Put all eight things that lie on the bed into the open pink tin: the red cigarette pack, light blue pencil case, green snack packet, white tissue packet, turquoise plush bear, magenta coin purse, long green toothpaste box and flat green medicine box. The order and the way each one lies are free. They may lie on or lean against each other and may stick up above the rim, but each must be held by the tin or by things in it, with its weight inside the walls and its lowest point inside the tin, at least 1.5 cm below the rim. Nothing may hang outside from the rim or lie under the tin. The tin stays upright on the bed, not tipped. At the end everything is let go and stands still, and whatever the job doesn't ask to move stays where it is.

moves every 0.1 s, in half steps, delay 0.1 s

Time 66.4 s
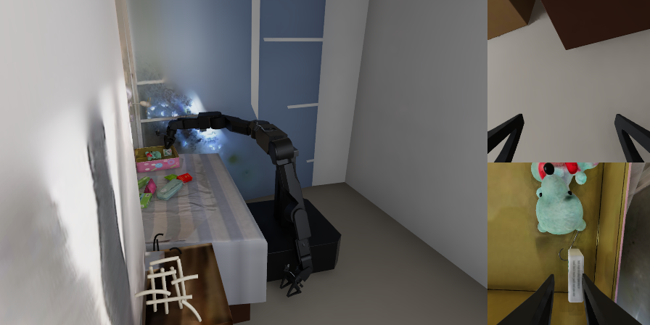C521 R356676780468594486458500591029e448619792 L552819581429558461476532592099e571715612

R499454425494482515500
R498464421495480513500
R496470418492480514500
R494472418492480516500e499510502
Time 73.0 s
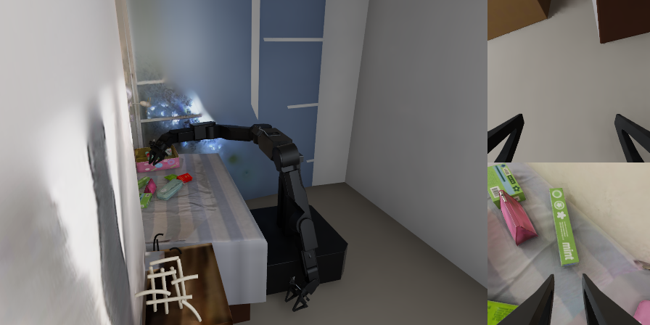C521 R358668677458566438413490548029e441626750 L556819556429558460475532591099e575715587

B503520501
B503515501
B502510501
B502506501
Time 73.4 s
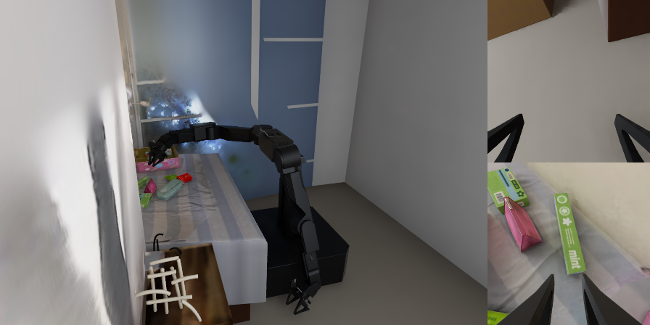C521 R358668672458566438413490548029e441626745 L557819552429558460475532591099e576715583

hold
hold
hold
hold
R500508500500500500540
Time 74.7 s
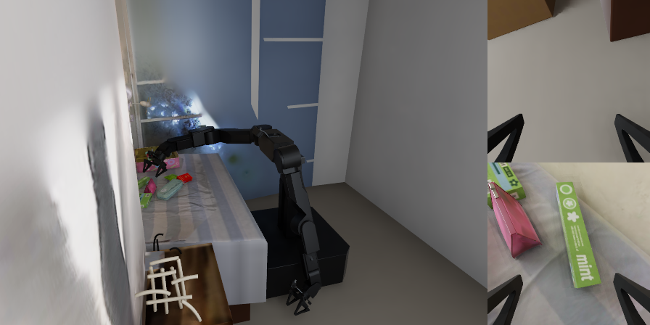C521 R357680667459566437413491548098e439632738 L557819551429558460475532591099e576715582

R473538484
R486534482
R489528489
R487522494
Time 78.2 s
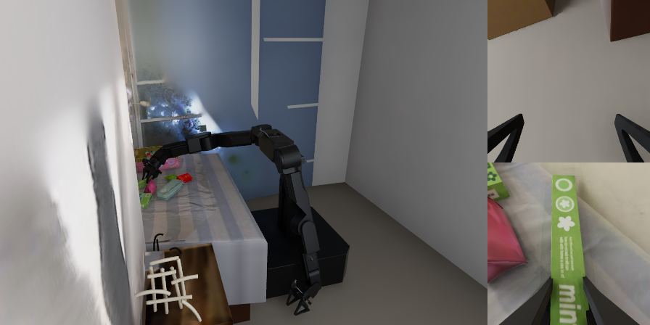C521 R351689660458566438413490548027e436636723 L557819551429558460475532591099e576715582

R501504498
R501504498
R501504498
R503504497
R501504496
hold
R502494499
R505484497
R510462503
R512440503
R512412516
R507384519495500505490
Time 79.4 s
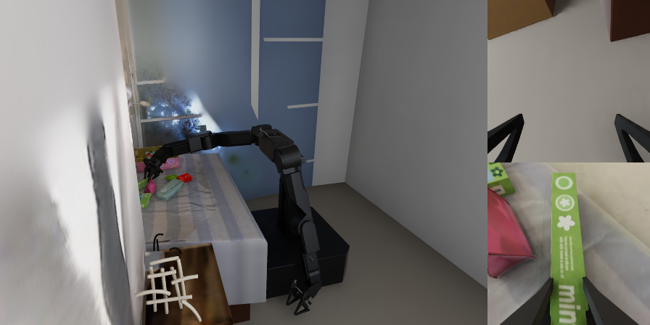C521 R353688660460569440413491548026e436636726 L557819551429558460475532591099e576715582

R502388538492506506490
R500410552492512506490
R503438565495512503490
R504454540495506503490e516498548
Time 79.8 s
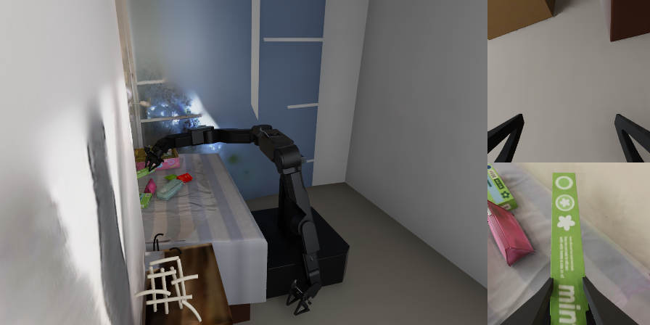C521 R354673670456568442416491554026e439630738 L557819551429558460475532591099e576715582

R498452539495508503490e515500544
R498458547493512502490
R500470568496516501490
R497480563496514501490
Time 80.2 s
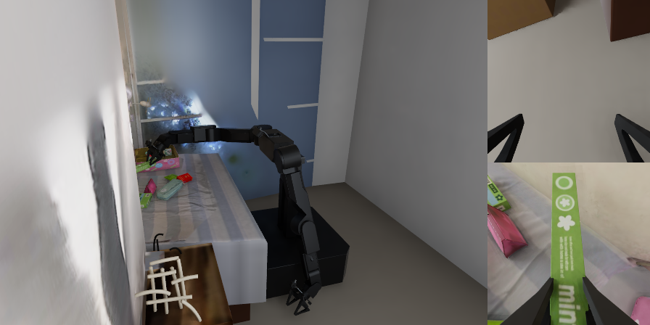C521 R354667677452567444419491558026e441630745 L557819551429558460475532591099e576715582

R501484558496512499490
R502484554496514499490
R502482563494516500490
R499484556494512500490
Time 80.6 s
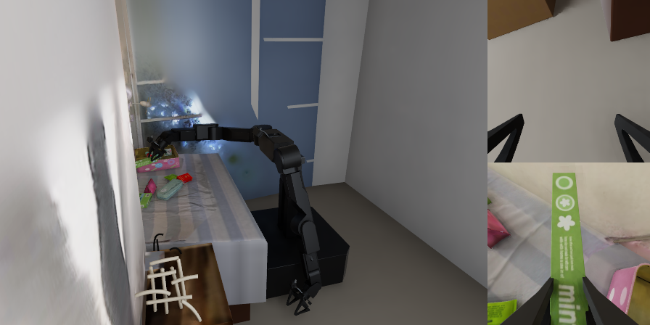C521 R353665689447568449426492567026e445629753 L557819551429558460475532591099e576715582

R498488560496512499490
R498486560496516499490
R498484570494518498490
R499484558496512501490e520510532
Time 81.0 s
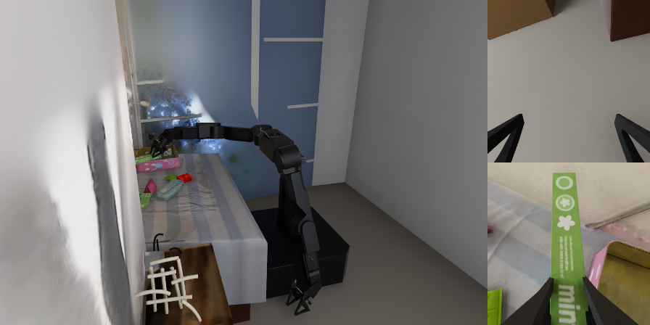C521 R352664703441567455435494575026e448630760 L557819551429558460475532591099e576715582

R496486559496514501490e519512530
R496488561496518501490
R499484572496518499490
R500484562496514501490
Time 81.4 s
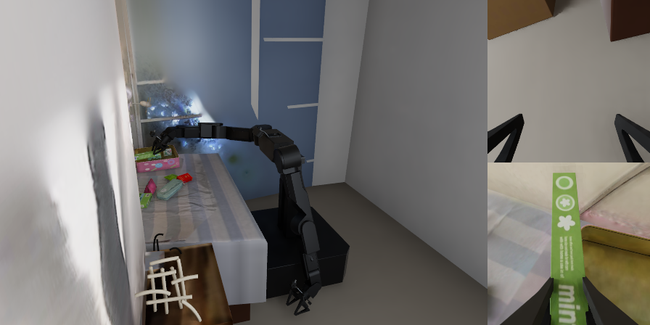C521 R351663713438567460442495581026e451631764 L557819551429558460475532591099e576715582

R496482561496514501490
R495484563496516501490
R494482577494518500490
R496482567494516500490
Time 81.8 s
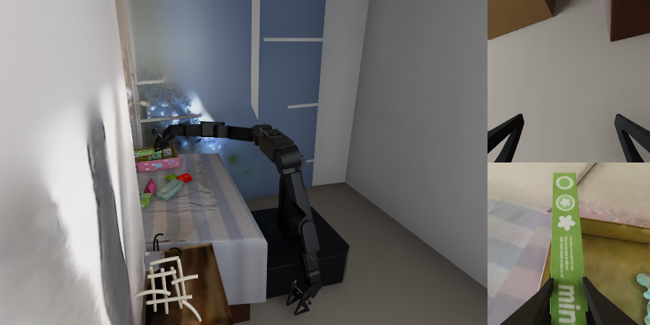C521 R350662725435568466451496587026e455630769 L557819551429558460475532591099e576715582

R495490571496516501490
R494496569495516503490
R492498583495518503490e518512519
R498500570496514501490e514514516
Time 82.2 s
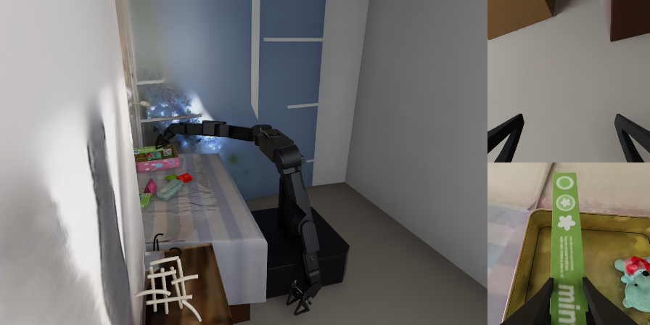C521 R350662735432567470458497591026e457630772 L557819551429558460475532591099e576715582

R498522562496512499490
R496540551498508501490
R496556559498510499490
R499564549499508498490
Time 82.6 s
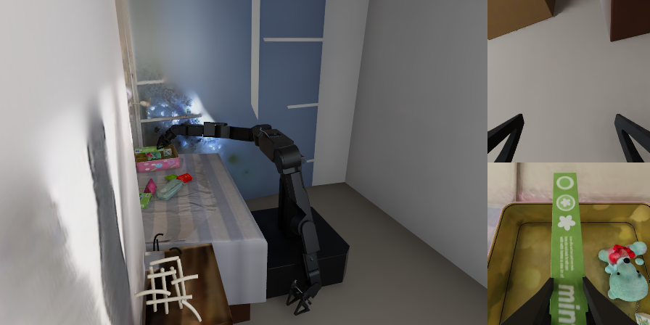C521 R349665745430566474464499593026e459633774 L557819551429558460475532591099e576715582

R501560535500506500490
R502554517
R501536511
R500528508
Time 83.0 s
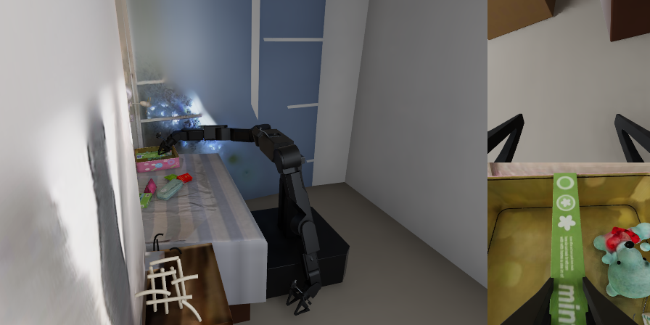C521 R349677751429566475467500594026e459637774 L557819551429558460475532591099e576715582

R498524508
R501528504
R499526502
R498518499
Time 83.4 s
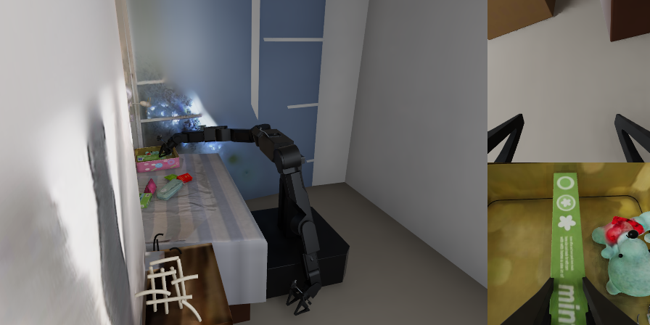C521 R349683752429567476468500595026e459639774 L557819551429558460475532591099e576715582

R499512498
R498512499
R498514501
R498518499
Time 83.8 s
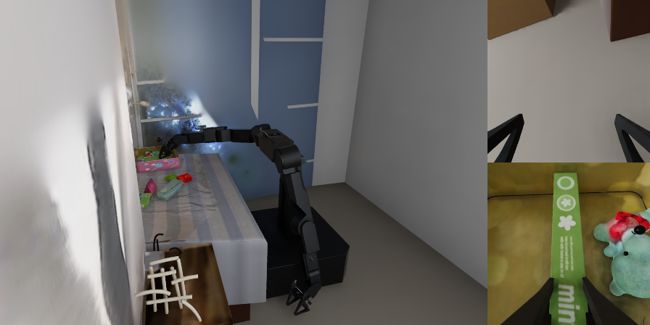C521 R349685752429566476468500595026e458640773 L557819551429558460475532591099e576715582

R498516499
R500510500
hold
hold
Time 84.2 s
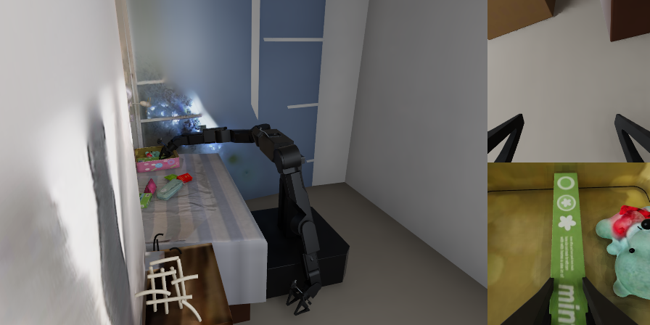C521 R349688752429567476468500595026e458641773 L557819551429558460475532591099e576715582

hold
R498500499500500500540
R498500499500500500540
R498498501500500500540
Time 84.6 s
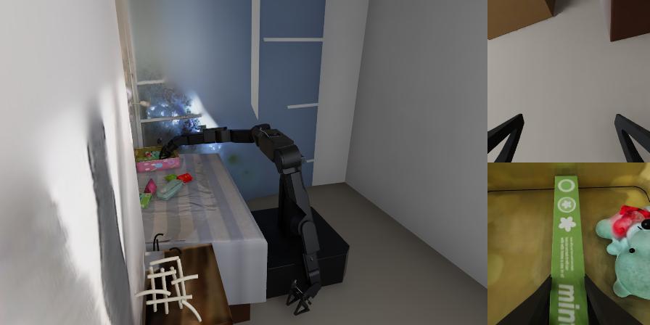C521 R349688752429567476468500595041e458641773 L557819551429558460475532591099e576715582

R498498499500500500521
R498498499499500502507
hold
hold
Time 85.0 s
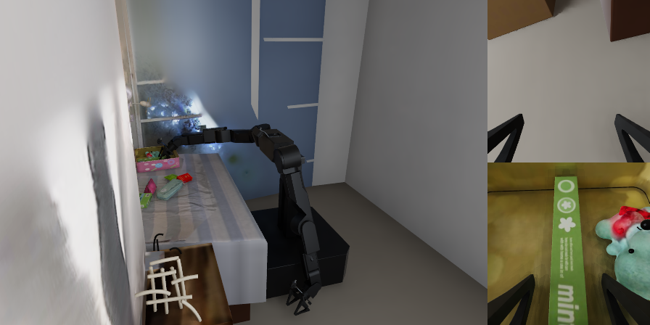C521 R349688752429566476468500595071e458641773 L557819551429558460475532591099e576715582

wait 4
R499490502
R499482502
R500462500
R499438496
R507410483501498502500
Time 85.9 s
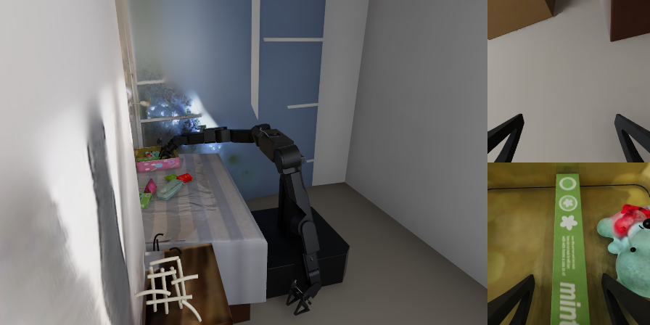C521 R349686752431568476467500594072e458640773 L557819551429558460475532591099e576715582

R518404478504496501500
R533418455503490503500
R541438443503488503500
R549456435506486502500
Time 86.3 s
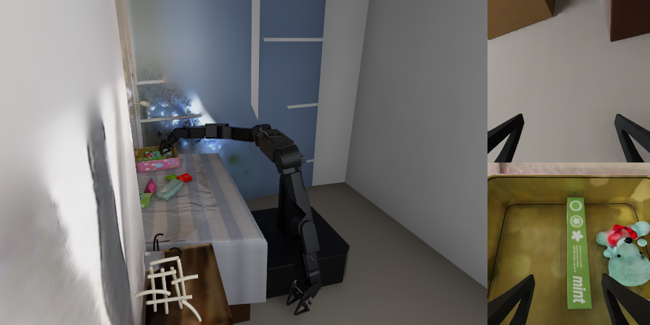C521 R354673748432570478466497594072e461635777 L557819551429558460475532591099e576715582

R529466454503490503500
R532474453503490503500
R542484453506492500500e515510512
R554486438508488500500e517512515
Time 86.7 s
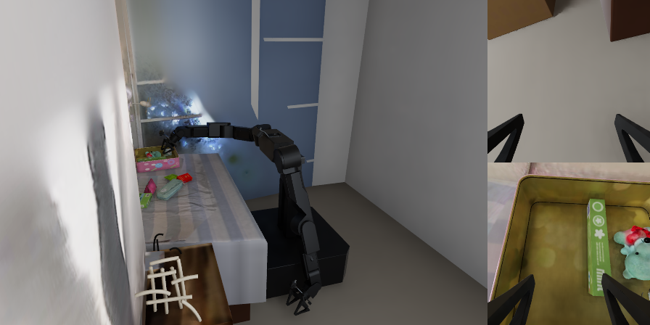C521 R360669739434571477461493592072e464634779 L557819551429558460475532591099e576715582

R539494448502490501500
R542506453507490498500
R547508457509492496500
R558508441509488498500
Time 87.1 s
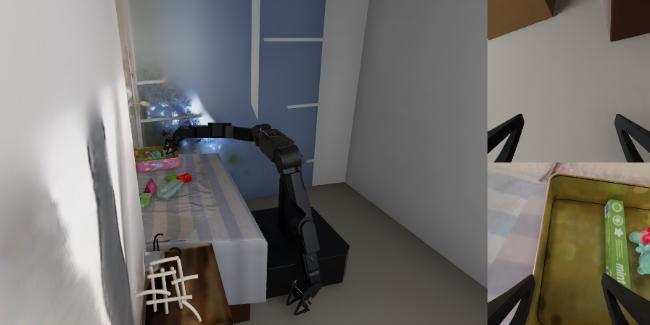C521 R366667731435572477457491590072e466635781 L557819551429558460475532591099e576715582

R541512455507490498500
R543516456507488496500
R548514455509490496500
R558514439511488497500
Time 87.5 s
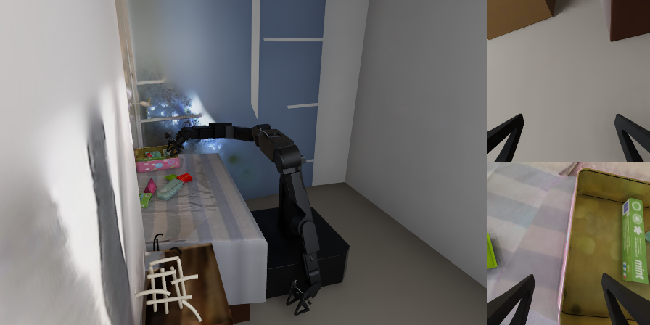C521 R375667721437574477452486587072e466635781 L557819551429558460475532591099e576715582

R544512454507490498500
R542512451507488498500
R547514449509490498500
R557514428511486499500e483520485
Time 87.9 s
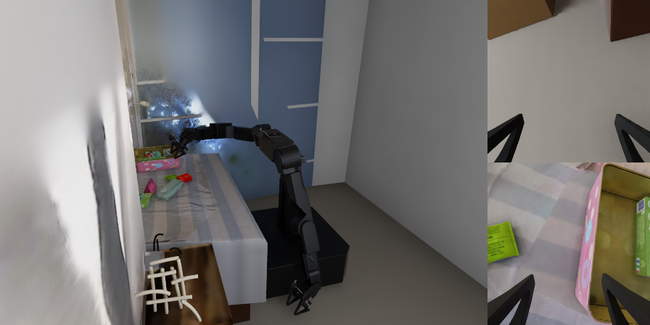C521 R383668714439576479448482584072e466635781 L557819551429558460475532591099e576715582

R543512441507486498500e485520486
R543510441503486497500
R547504449507490498500
R555504436508488500500
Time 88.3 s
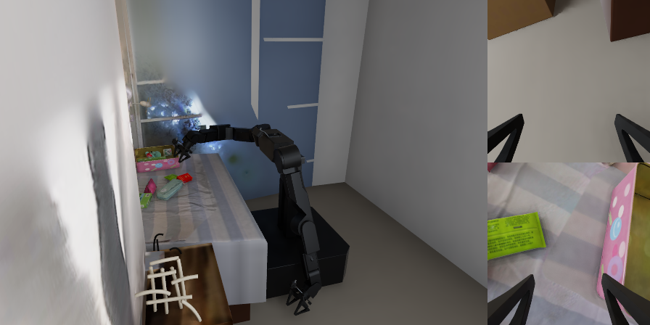C521 R391670705441579480443478579072e463637778 L557819551429558460475532591099e576715582

R543506441504488501500
R542506445506488500500
R545506450508490500500
R556506432508486500500
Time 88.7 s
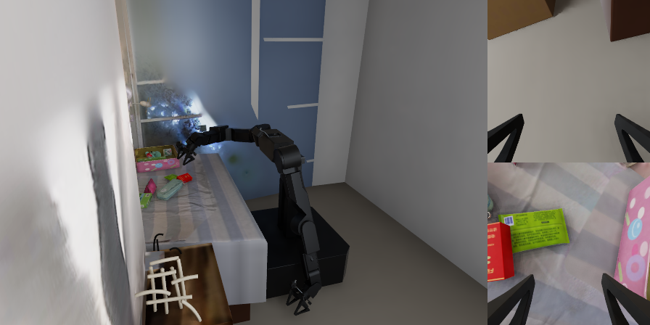C521 R398671697442580481440474576072e460638776 L557819551429558460475532591099e576715582

R542498445504488501500
R538496450504490501500
R534494458506494502500e477476471
R539496448503488503500e472470465
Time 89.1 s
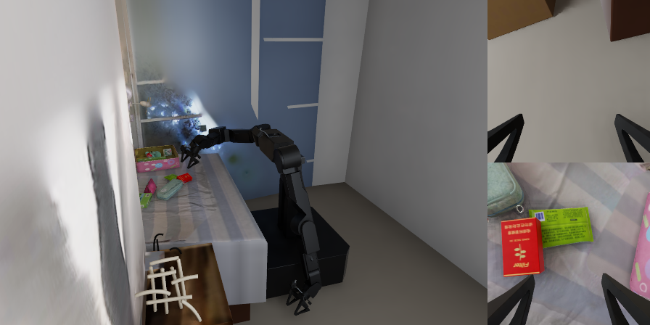C521 R406673688444581483437471572072e456639770 L557819551429558460475532591099e576715582

R532494459504488501500
R526500474502494499500
R521500475502496501500
R522496471502494501500e484474477
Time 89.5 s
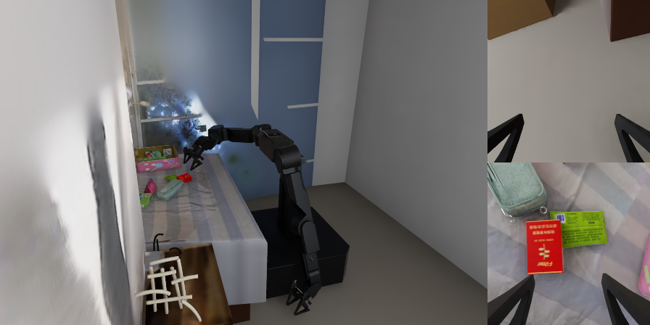C521 R411674682444581483434469569072e452635766 L557819551429558460475532591099e576715582

R519494474e485464479
R515492481501496502500
R512498487
R514502485502496499500
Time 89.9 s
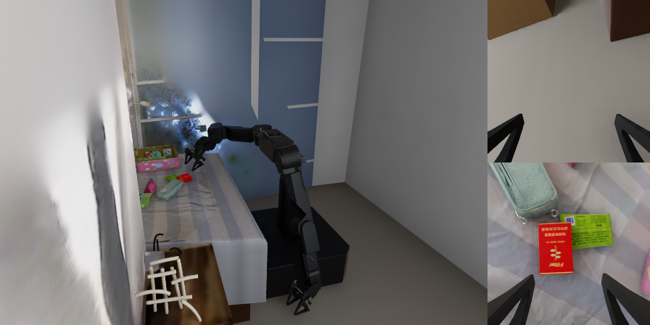C521 R414673679444581483433468567072e450631762 L557819551429558460475532591099e576715582

R512498485e492472483
R514496481501494502500e489464480
R512492487501494502500
R508498492
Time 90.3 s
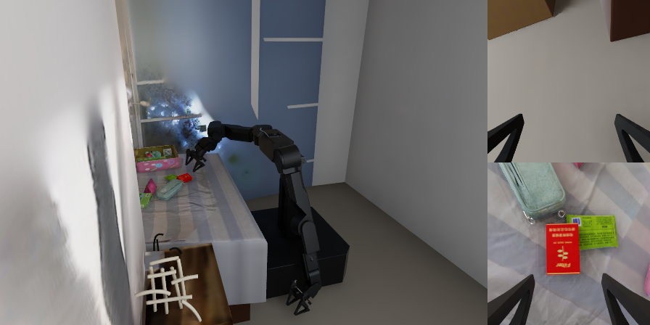C521 R415673677444581483433467566072e449628760 L557819551429558460475532591099e576715582

R508500494
R508500494
R506500493
R505500495
R505500495
R505500495
R505500495
R505500495
R503498497
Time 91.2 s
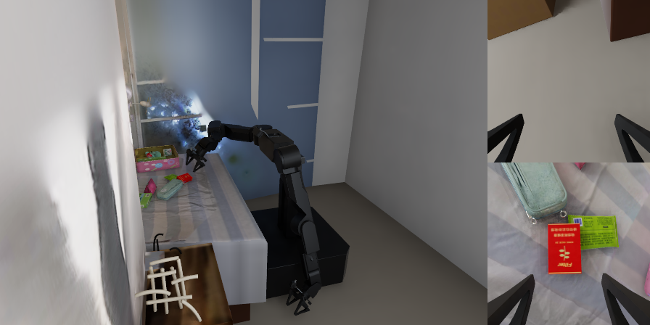C521 R416673676444581483432467566072e448628760 L557819551429558460475532591099e576715582

R501498496
hold
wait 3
R499506498500500500506
R495512496502500501506
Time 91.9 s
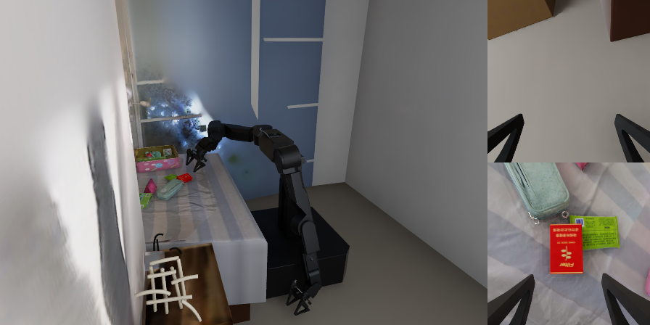C521 R416673676444581482432468566073e448627759 L557819551429558460475532591099e576715582

R486526492
R478538490e490504483
R467548493e490510483
R468552502503504497500
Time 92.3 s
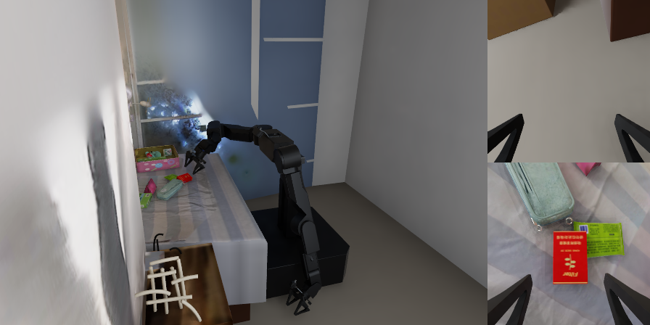C521 R414677673443580481431467564077e447628757 L557819551429558460475532591099e576715582

R468542502
R482538504503504497500
R487534503
R487530501
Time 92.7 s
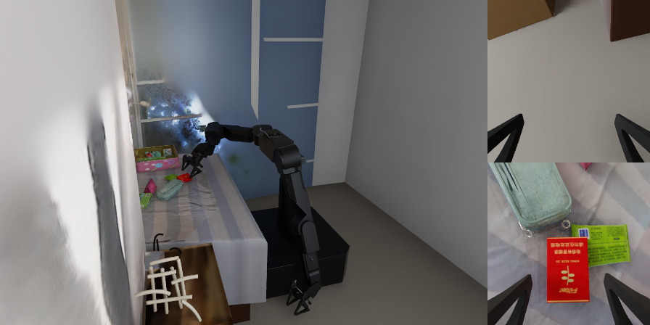C521 R410681673443580482432467565077e446629755 L557819551429558460475532591099e576715582

R488528505
R491530504
R489526501
R489530501
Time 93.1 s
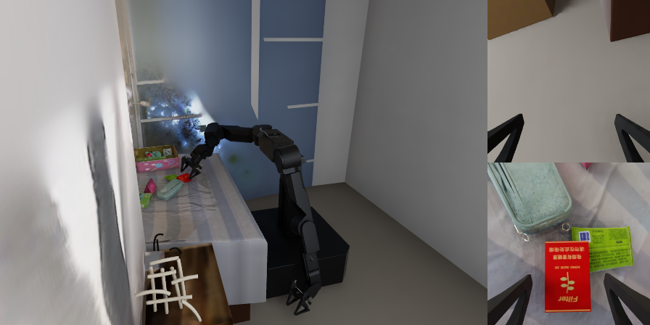C521 R408684672443580482432467565077e445630754 L557819551429558460475532591099e576715582

R491530504
R490528506
R493524504
R493522504
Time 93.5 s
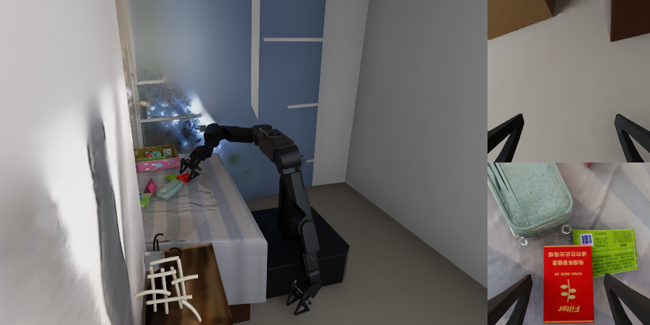C521 R407686672443580482432467565077e445631753 L557819551429558460475532591099e576715582

R495520505
R496520505
R498518506
R499518504
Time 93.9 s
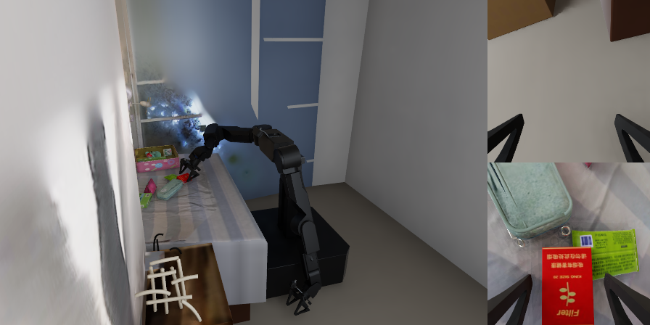C521 R406686671443580482432467565077e445632753 L557819551429558460475532591099e576715582

R499512504
R498508501
R497508503
R497508503
R497508503
R497508503
R497508503
R498506501
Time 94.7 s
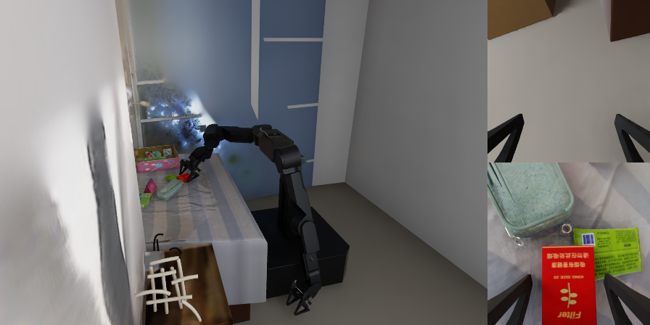C521 R406688672444581483432467566077e444632753 L557819551429558460475532591099e576715582

R499504502
hold
hold
R500502500500500500460
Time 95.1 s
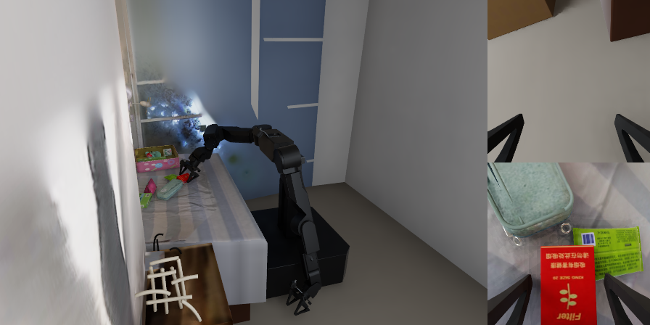C521 R406688672444581483432467566077e444633753 L557819551429558460475532591099e576715582

R500502500500500500460
R500502500498500499460
R500502500498500499460
R499502502501500498460
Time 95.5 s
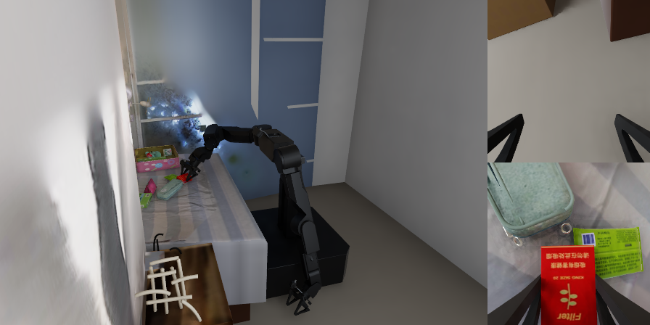C521 R406688672444581483432467566051e444633753 L557819551429558460475532591099e576715582

R499502502501500498460
hold
hold
R499492504
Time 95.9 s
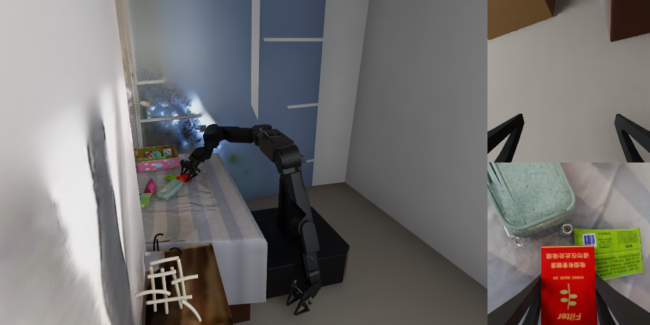C521 R406688672444581483432467565051e445633753 L557819551429558460475532591099e576715582

R499482504
R489466516498504499490
R482454526496504499490
R464444548494510500490
R454444564492514500490
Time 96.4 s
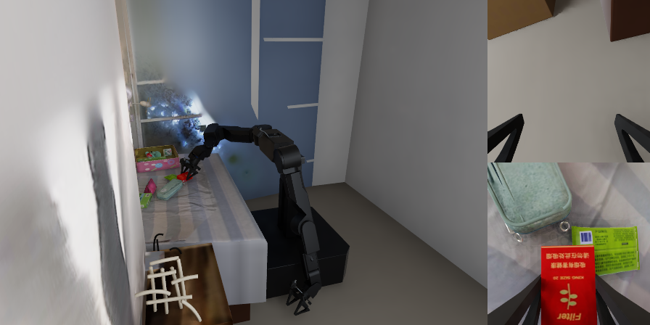C521 R407686673447583482430469564051e445632754 L557819551429558460475532591099e576715582

R458456555494514498490
R458460555494514498490
R458460557492512498490
R452456570490516499490e533498546
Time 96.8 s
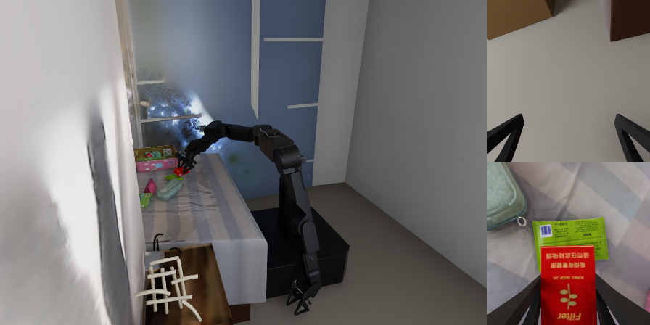C521 R400680683449584483433473570051e450628763 L557819551429558460475532591099e576715582

R460464555493514502490e524500534
R464470548492514500490
R469484552493512494490
R456474569491516495490
